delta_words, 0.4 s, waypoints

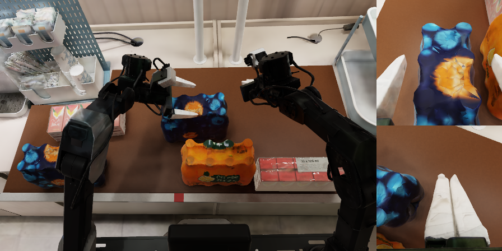R 133 674 501, -30 65 70, 92 1 39, 0. L -30 681 454, 93 37 6, 6 1 -100, 98. Camera 908, -5 88 47, 100 6 0

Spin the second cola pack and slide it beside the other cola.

L right 1 down 42 near 2 tipnear 2 tipleft 20 open 1
